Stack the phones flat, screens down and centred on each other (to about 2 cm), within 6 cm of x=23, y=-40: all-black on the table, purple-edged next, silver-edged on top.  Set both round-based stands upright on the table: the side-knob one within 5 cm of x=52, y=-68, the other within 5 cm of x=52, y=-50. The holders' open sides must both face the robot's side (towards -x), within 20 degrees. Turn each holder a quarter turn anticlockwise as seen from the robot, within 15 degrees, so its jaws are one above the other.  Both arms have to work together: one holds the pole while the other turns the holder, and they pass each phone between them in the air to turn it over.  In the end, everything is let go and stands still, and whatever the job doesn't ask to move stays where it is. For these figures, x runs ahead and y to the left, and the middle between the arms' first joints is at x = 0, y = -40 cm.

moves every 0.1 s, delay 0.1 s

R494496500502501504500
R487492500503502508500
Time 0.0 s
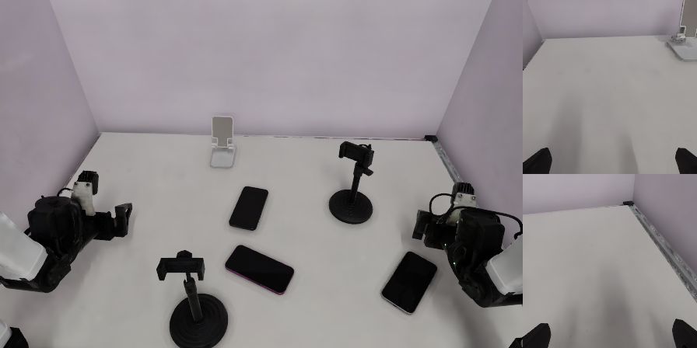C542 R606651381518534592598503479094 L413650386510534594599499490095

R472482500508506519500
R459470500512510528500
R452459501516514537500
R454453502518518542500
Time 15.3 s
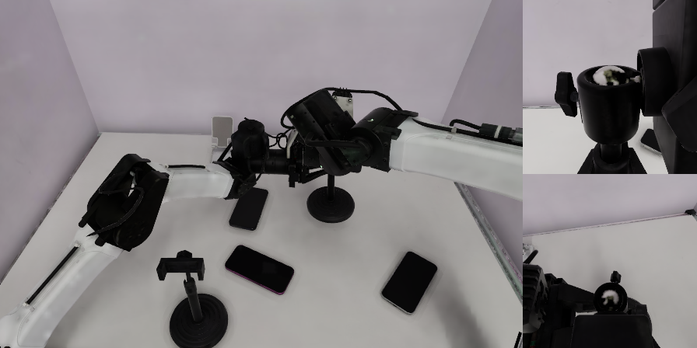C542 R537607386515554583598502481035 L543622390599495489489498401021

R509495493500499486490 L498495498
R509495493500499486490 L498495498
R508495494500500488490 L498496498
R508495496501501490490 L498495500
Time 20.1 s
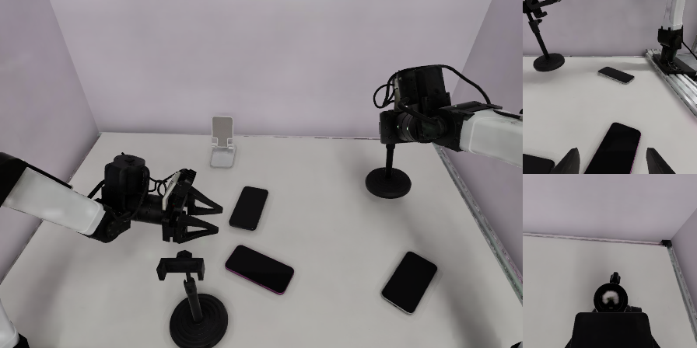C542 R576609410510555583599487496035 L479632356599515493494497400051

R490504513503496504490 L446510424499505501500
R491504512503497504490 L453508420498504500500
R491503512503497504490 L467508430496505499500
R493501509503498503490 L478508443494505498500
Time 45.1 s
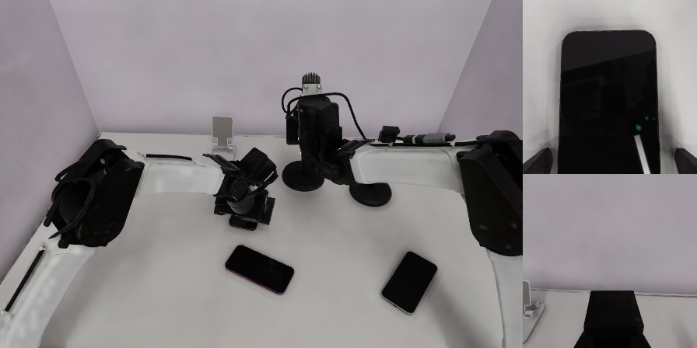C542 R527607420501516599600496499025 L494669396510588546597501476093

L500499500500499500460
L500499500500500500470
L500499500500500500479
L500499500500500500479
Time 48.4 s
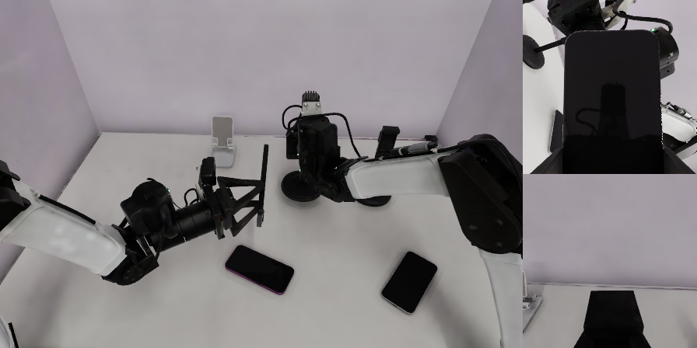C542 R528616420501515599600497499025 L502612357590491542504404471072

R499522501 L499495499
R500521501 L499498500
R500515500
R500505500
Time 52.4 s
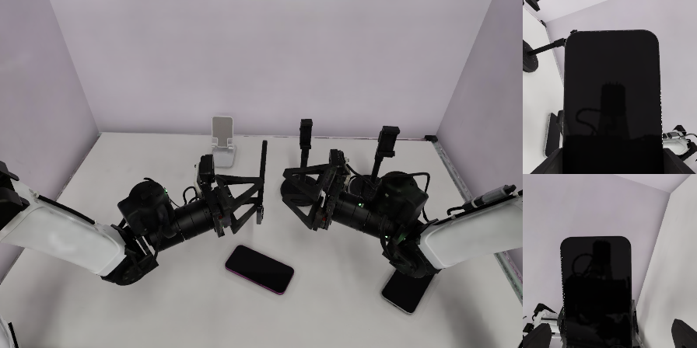C542 R512610362409492541504596529093 L502610357590488542502405469072

R499494499
R500498500
hold
hold
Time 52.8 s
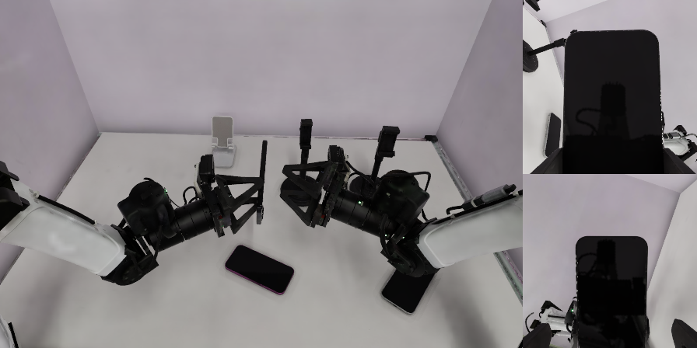C542 R511608362409489540502595531093 L502610357590488542502405469072

hold
R493500504
R486499507
R482499509499499499500
R487504507
R490508507497501497500
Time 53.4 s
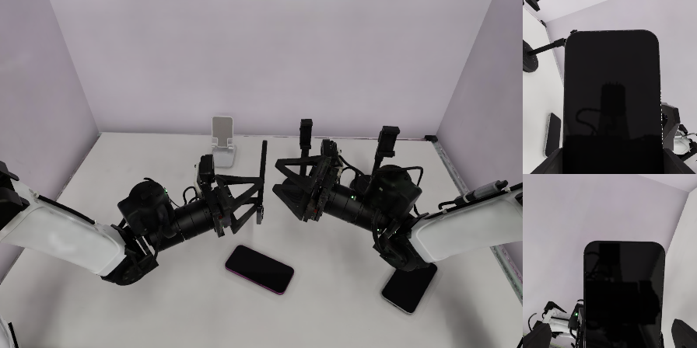C542 R507605363409486538499594533093 L502610357590488542502405469072

R492510506497501497500
R490509507497501497500
R490509508497501497500
R491509508497501497500
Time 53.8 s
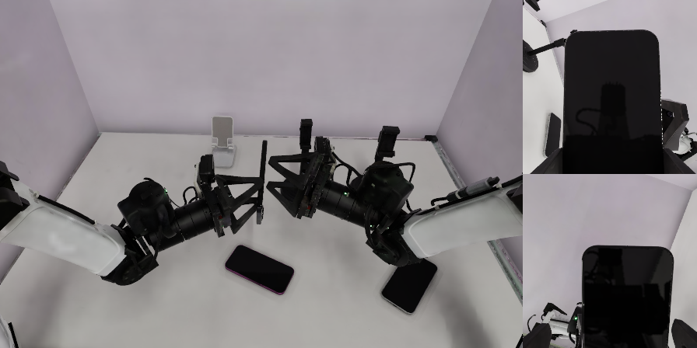C542 R504605364408486537499594533093 L502610357590488542502405469072

R493509506497502497500
R494510505496502497500
R494510505496502497500
R494509504497501497500
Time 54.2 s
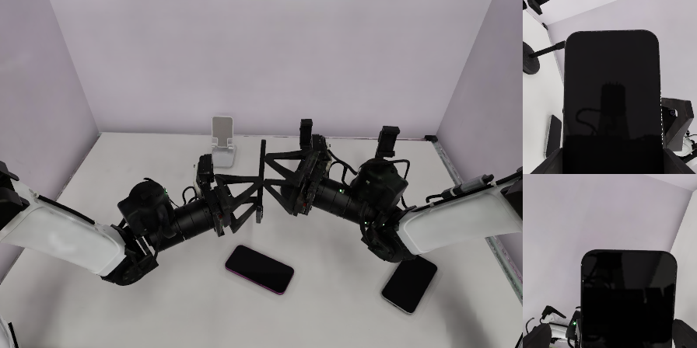C542 R503604365408486537499594533093 L501610358589488543502405469072

R495510503497501497500 L501500498
R496510502497501497500 L501500497
R496510501497501497500 L502500497
R496510501497501497500 L502500497
R496509501497501497500 L502499497
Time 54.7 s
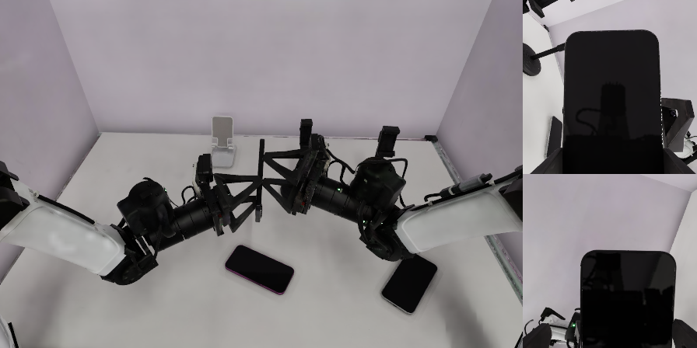C542 R502604366408486538499595533093 L501610358589488544503405469072

R497508501498500497500 L501499497
R497508501498500497500 L502499497
R498507500 L502498497
R498506500 L502497497
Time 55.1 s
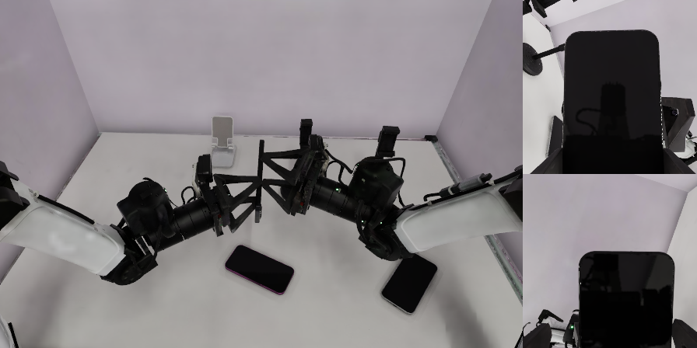C542 R502605366409488539501595531093 L501611358589489544503405470072

R499505499 L502496497
R499504499 L502496497
R499503499 L502495497
R502498501 L499495503
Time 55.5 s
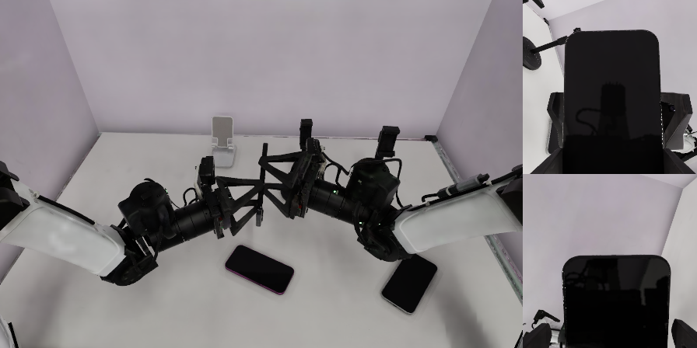C542 R501608366408491538503596529093 L502611356591490540503405470072

R505492503503501502500 L495496509500496499490
R505491502503501502500 L495497510500495499490
R504492502503501502500 L496497509500495499490
R504492501503500502500 L496498508500496499490
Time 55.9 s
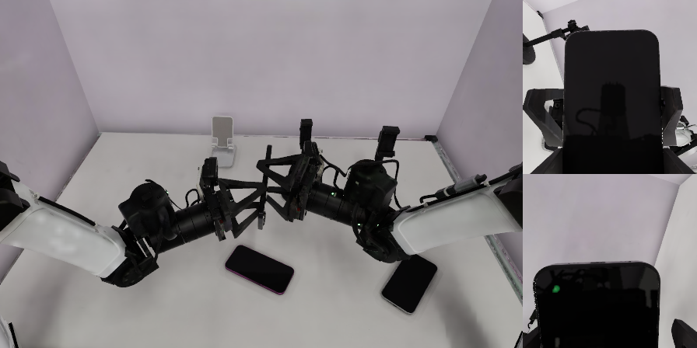C542 R500609365408492538504596528093 L503611355592489538502405469072

R503492500502500502500 L497498507500497499490
R503493500 L497498505
R503494501 L499499504
R502495500
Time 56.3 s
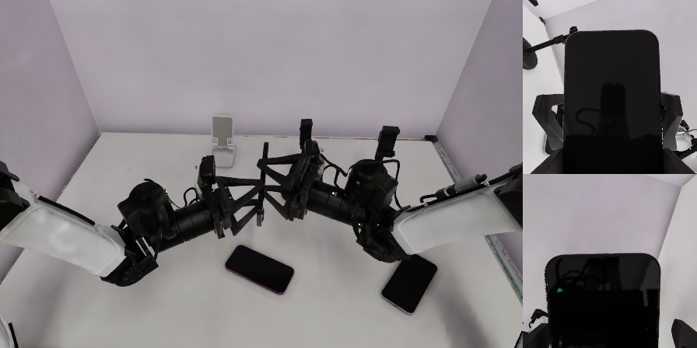C542 R500608366408491538503596529093 L502611356591489540502405469072

R502496500
R501497499
R501497499
R501498499
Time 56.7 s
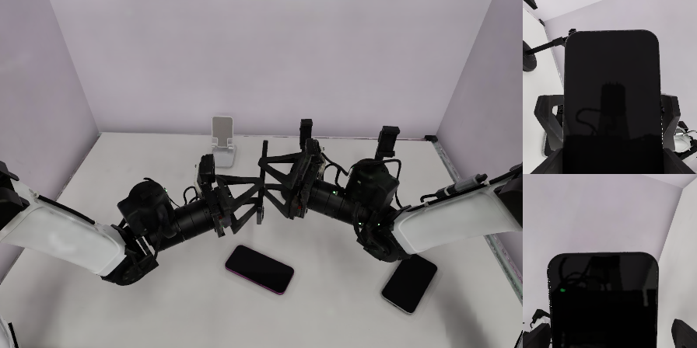C542 R501608366408490538503595530093 L502610357590488541501405469072

R501498499
hold
hold
hold
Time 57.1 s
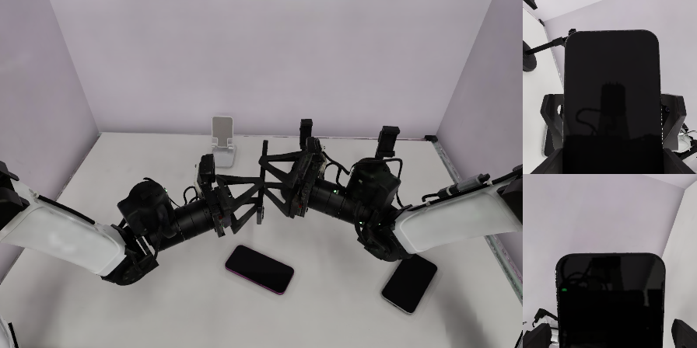C542 R501607366408490538502595531093 L502610357590488541501405469072

R500502500
R500502500
R500502500499500500460
R500502500499500500460
R500502500499500500469
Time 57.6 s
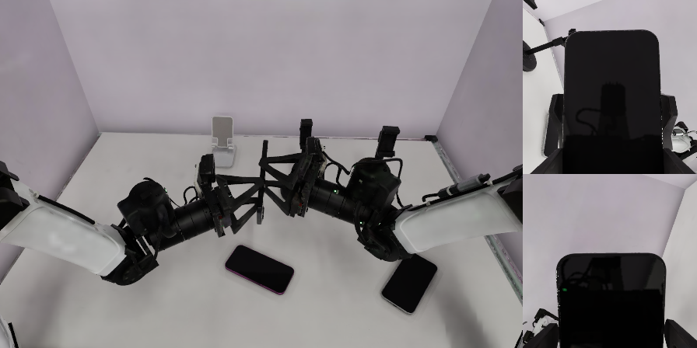C542 R501607366408490538502595531076 L502610357590488541501405469072

R500502500500500500479
R500502500500500500479
R500502500500500500479
L500502500499500501516
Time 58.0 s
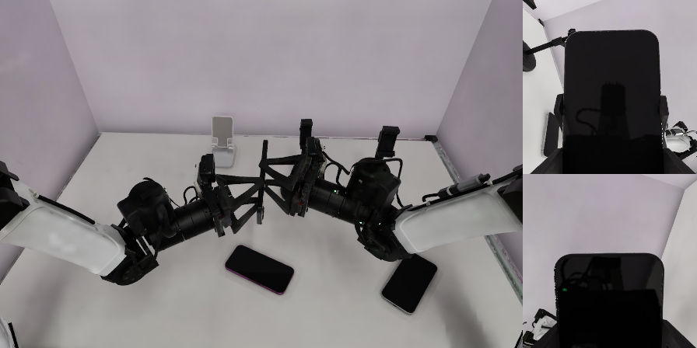C542 R501607366408490538502595531072 L502610357591488541501405469072

L500502500499500501516
L500502500499500501515
L500506500
L499509499498500503500
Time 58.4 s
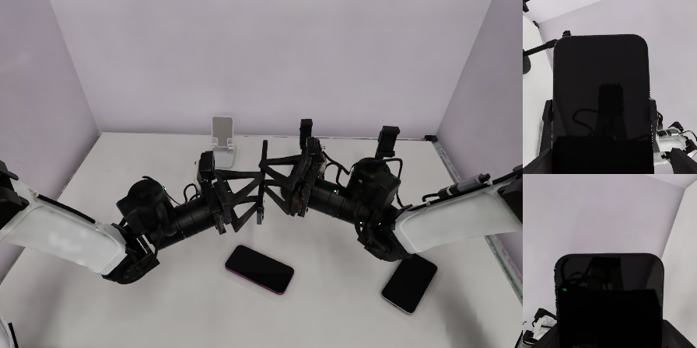C542 R501607366408490538502595531072 L502608357590485540499406467086

L499509499498500503500
R504503497500499499490 L494510497498500503500
R509504495501498498490 L489511495498500503500
R518510487506494491490 L481515492502503506500
R526511482512489485490 L475515489506507507500
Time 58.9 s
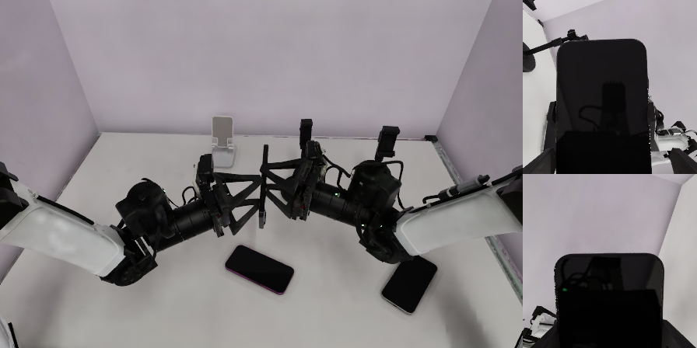C542 R502610365407493537504596529072 L501610356590488541501405469086

R530511475519483478490 L478519490514515513500
R528511469524477473490 L486525489521522519500
R524519465526473468490 L494529489526529523507
R521530461524471464490 L499535486528533527507
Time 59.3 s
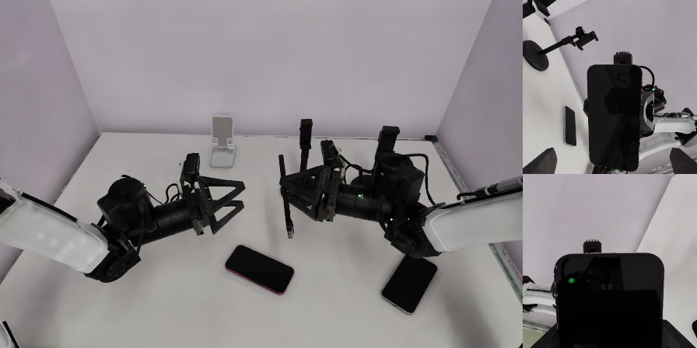C542 R512613361404506526517588544072 L493614358594494533508409459088

R520536462523470462490 L503538486528535528505
R521533464523469463490 L502545485527536530500
R524530463524468463490 L501553485525536531500
R527531462523468463490 L498559486524535532500
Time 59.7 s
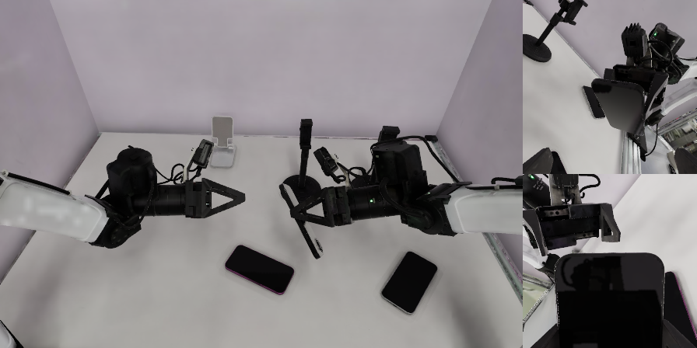C542 R518622354407536508532567567072 L493617359599510507513429431093

R529531460522468463490 L495563485522534533500
R531532461522469462490 L492566483520534533500
R531532461522470461490 L489564482521535534500
R531532461522469460490 L487562482521536535500
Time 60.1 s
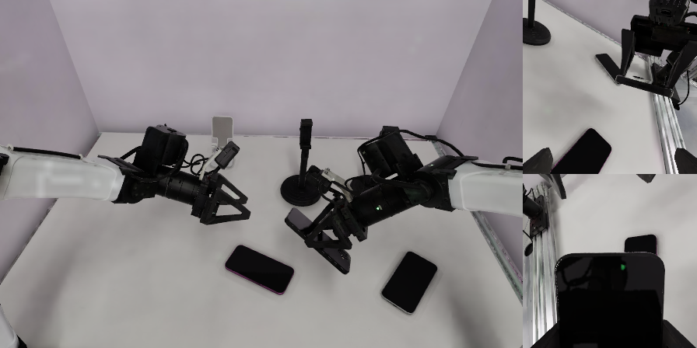C542 R525630347424565497530539587072 L495627361592537489508454412093

R532530464521471461490 L485562481522536536500
R533527469521472462490 L483561479522536536500
R529519477517478469490 L481559476520535536500
R525512483514482475490 L481555479520534535500
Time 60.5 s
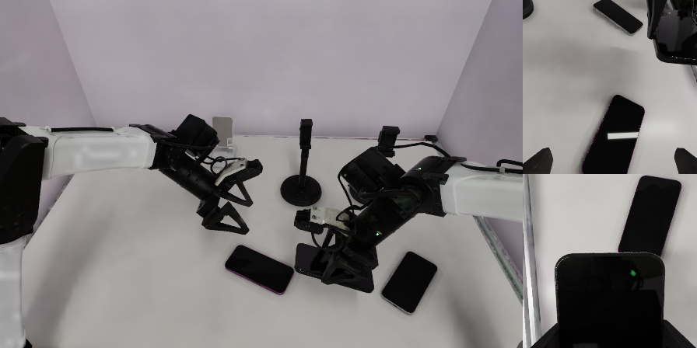C542 R532640337451587496514512598072 L495638364573565480491481402093

R518504490508489484490 L480550484520532534500
R513499493504493489490 L480547487520531533500
R510496494501495493490 L480540488515525528500
R507495493500496495490 L481533488510520524500
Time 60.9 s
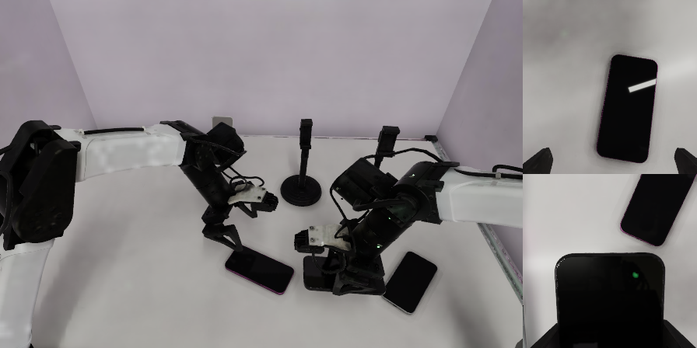C542 R536643336464593501505501600072 L494649363547587483467500406093

R505494492500496496490 L482524489504513517500
R504494492499497497490 L485518489500508513500
R503494493499497497490 L488515488497505509500
R502494495 L490513487495504507500
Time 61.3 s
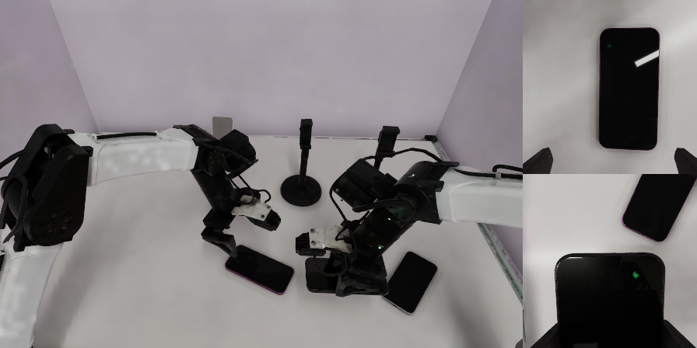C542 R536643335467594501503501600072 L493653363535593489456505410093

R502496496 L491512486494503506500
R502498497 L492512486494503506500
R502500498 L493511487494502506500
L494509490495502504500
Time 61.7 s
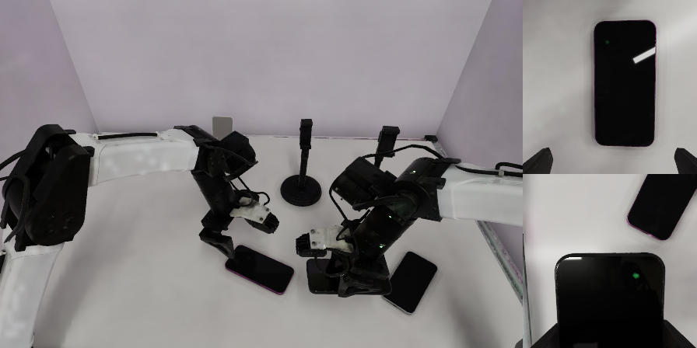C542 R537642334468595499501501600072 L491654362532594487455503411093

L496504494497501502500
L499499497
L501498499
L502498499
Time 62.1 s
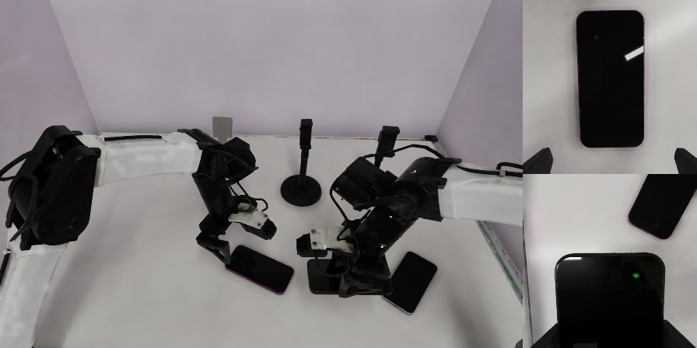C542 R537642334468595499501501600072 L489656360528595483454498411093

L502498499
L502498499
L502498500
L501498500
L501498500
L501498500
L501498500
L501498500
L501498500
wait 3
L507511496
L515523493500499500500
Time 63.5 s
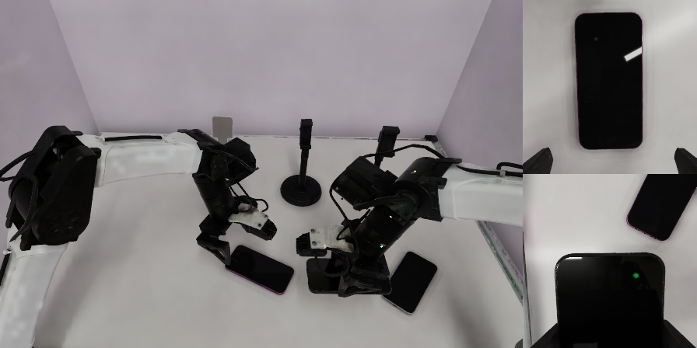C542 R537641334468595500501501600072 L490656360528594483453498412093

L520531492
L524537492500498500500
L518537497500497501500
L510535500499496502500
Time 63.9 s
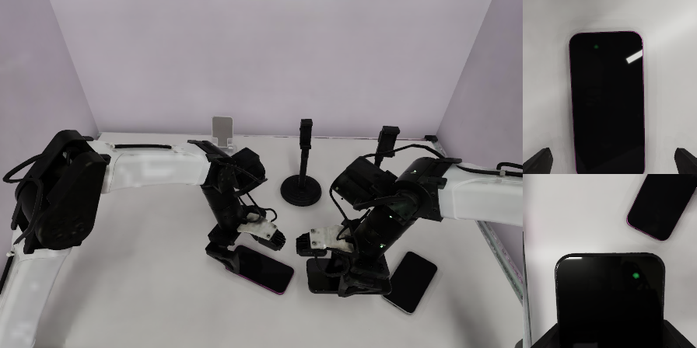C542 R537641334468595500501501600072 L495661356530594483452499412093

L504525502499497502500
L502517504500497502500
L501514503
L499514503
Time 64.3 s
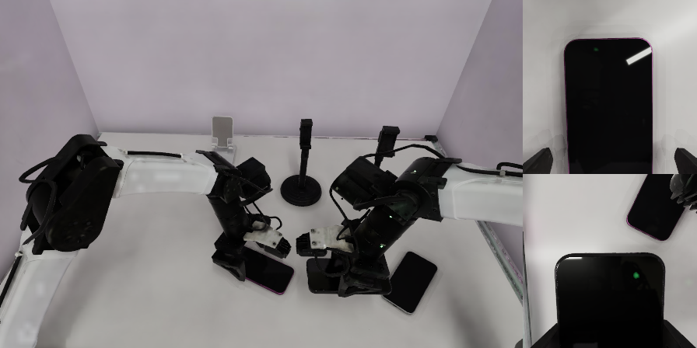C542 R537641334468595500501501600072 L497665356530594484454499411093

L498514503
L498514503
L498513502
L499509502
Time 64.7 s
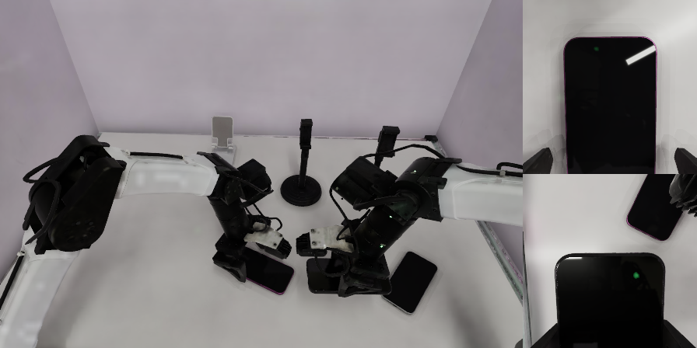C542 R537641334468595500501501600072 L497667356529594483455498411093

L499503503
L500499503
L500499502
hold
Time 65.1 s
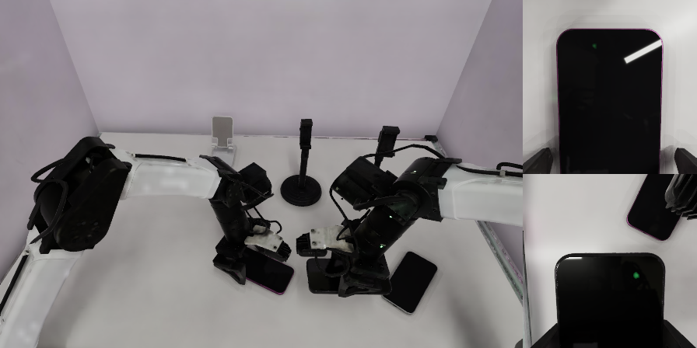C542 R537642334468595500501501600072 L497669356528594483455497411093

hold
hold
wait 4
L500499501500500500460
L500499501500501500460
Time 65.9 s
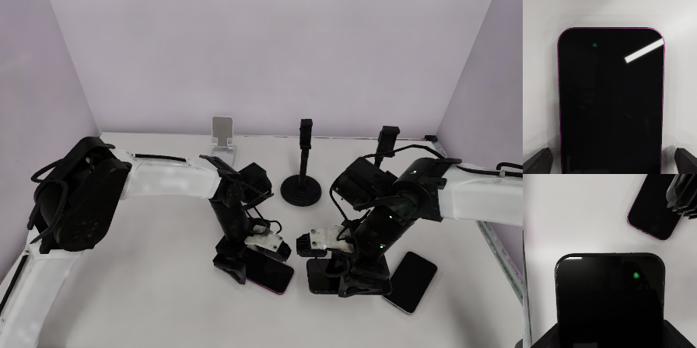C542 R537642334468595499501501600072 L497669356528595483455498411086

L501499500500501499470
L501499499500501499480
L501498499500501499480
L501499499500500499480
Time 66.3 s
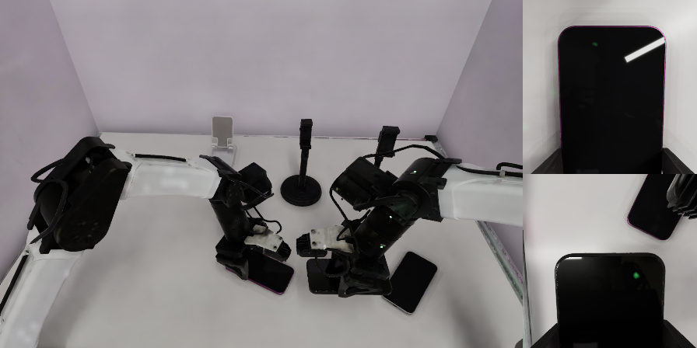C542 R537642334468595499501501600072 L497669356528595484455498411071

L501493500
L501487500
L504474503500496496490
L508461507500491492490
L514452513500481484490
L521443519500473477490
L525435525498468469490
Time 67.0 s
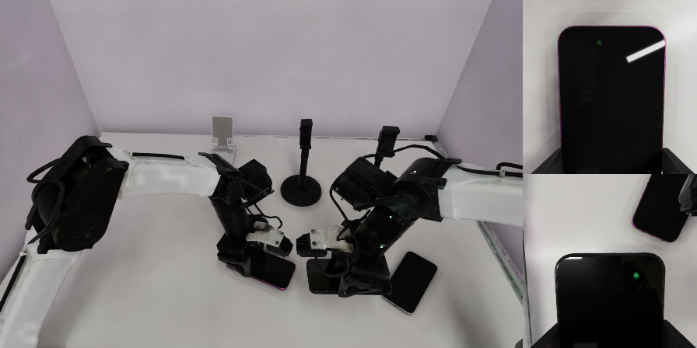C542 R537642334468595499501501600072 L498666357531594486463498407071

L530432530497465464490
L532432531495466460490
L532430530493468458490
L531424529491471455490
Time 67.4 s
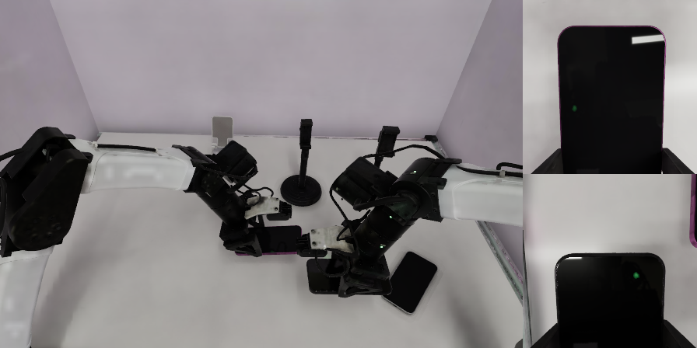C542 R537642334468595499501501600072 L502654364555584499496501400071

L530416530491474452490
L527407529490478449490
L523400527490481447490
L519394522489487446490
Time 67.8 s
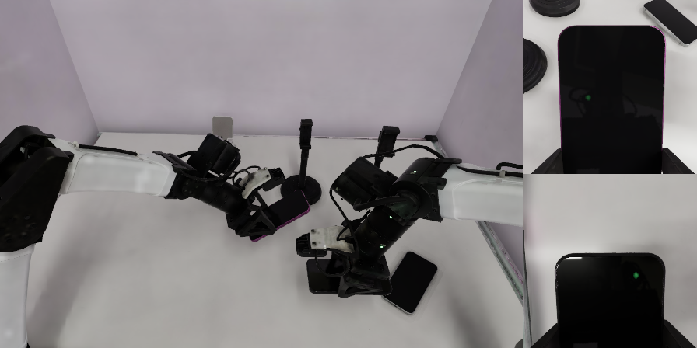C542 R537642334468595499501501600072 L507644371578562510524486404071

L514388518489491445490
L507382511489498444490
L500378505489503444490
R492503503 L492376497490509446490
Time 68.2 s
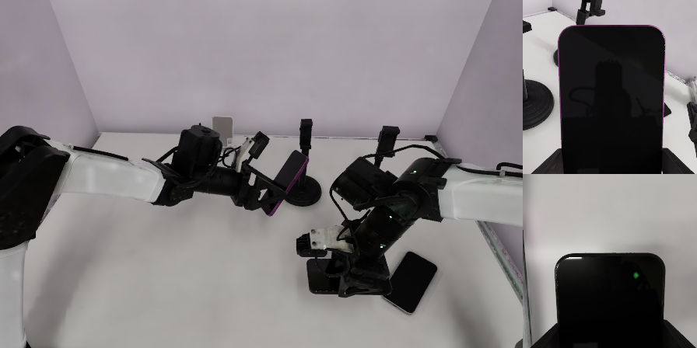C542 R537642334468595499501501600072 L511626378594529516527458414071

R484507505 L486379490491514449490
R463517513 L484400485495516459490
R442526520 L484423484497515468490
R425531529 L488447487501511479490
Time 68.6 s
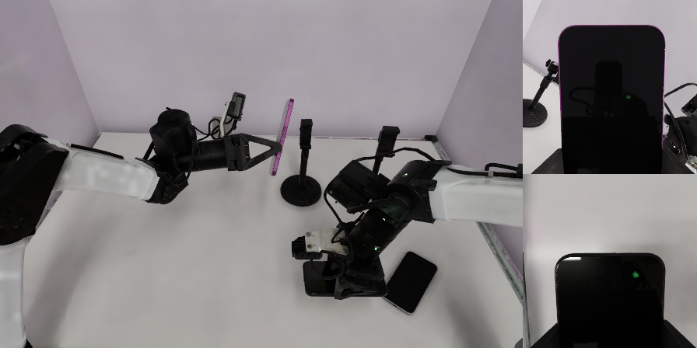C542 R533645334470595497500503600072 L510600379599490508500439420071

R417531534503502503490 L490461491504506486490
R421532533504503504490 L492470494506503490490
R427534531504503504490 L493475497507501492490
R447535523503503503490 L493477499507499493490
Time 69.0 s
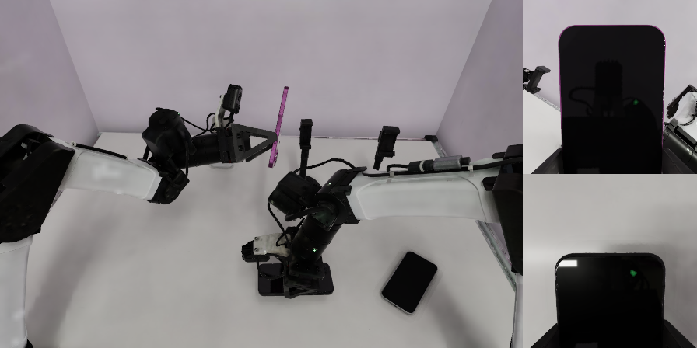C542 R512657342470595496499503600072 L509594376598480501488437424071

R463536517503503502490 L493478500507499493490
R479527511502503501490 L494481500506498494490
R485518508503502502490 L495485500505498495490
R487508507503501502490 L497490499504499497490
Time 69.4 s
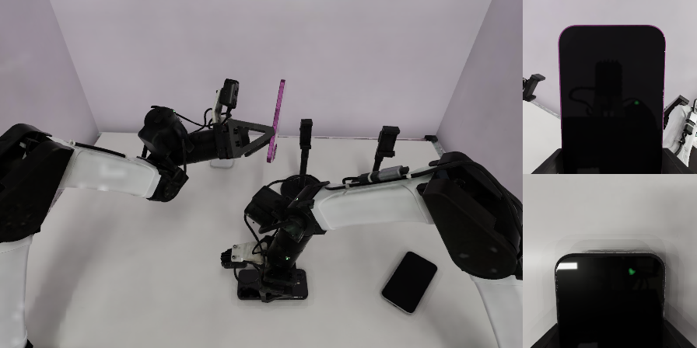C542 R503668345470595497500503600072 L508591376597477500486440422071

R489506505502501502490 L498494500502499498490
R492507503 L499496501
R493507502 L500498501
R494507502
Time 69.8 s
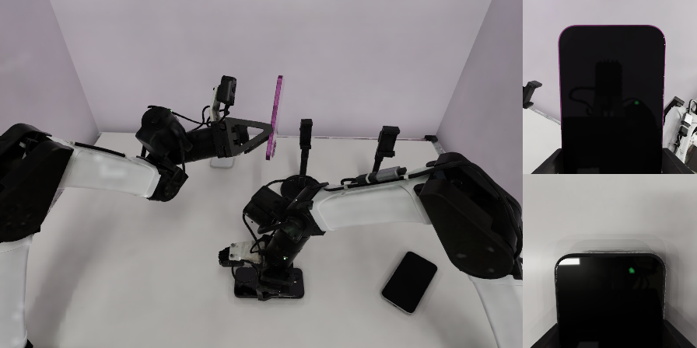C542 R502668346468595499501502600072 L508589375597474499484442420071

R494506502
R495505502
R496505501
R498505500
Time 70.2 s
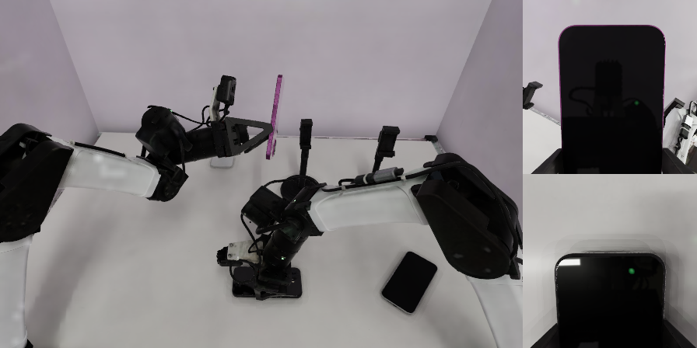C542 R500668347467594500501501600072 L507589376597474500485442420071

R500505499
R501504498
R502504498
R503504498
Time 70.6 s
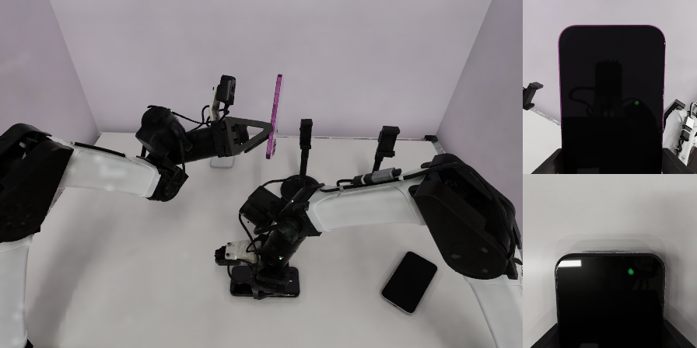C542 R499668347467594500502500600072 L507589376597474500485442420071

R503504498
R503504498499500499517
R503504498499500499517
R503504498499500499515
R504504497
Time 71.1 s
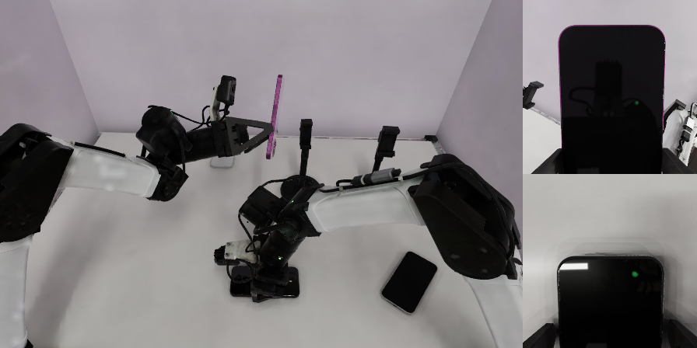C542 R499668347466594501501500600086 L508589376597474501485442420071

R505504497
R505504497
R507498497
R509492497
R516477499498501502500
R522463501498503506500
R529448507496507517500
R530434515495512529500
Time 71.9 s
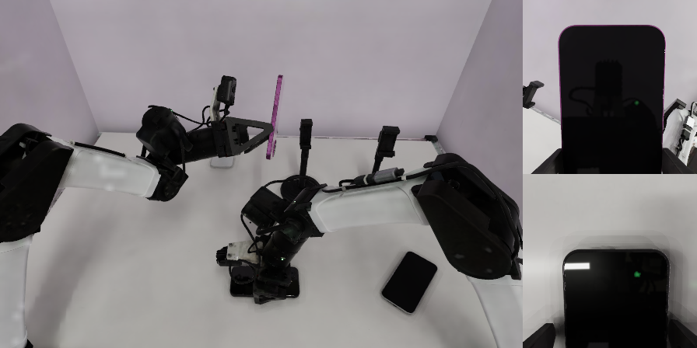C542 R501668346465594499502502600087 L508589376597475501485442420071

R523421527495516542507
R514414533496517549507
R505409534497516553505
R502405532497515554500
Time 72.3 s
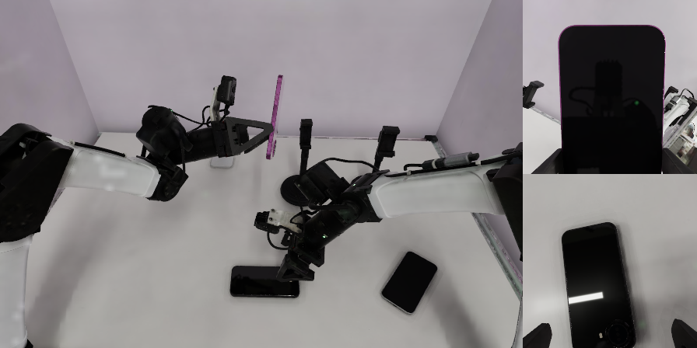C542 R513653353439580501519513597093 L508589376597475501485442420071

R501398531497514555500
R503390531498514555500
R506383530499514556500
R509379528499515555500
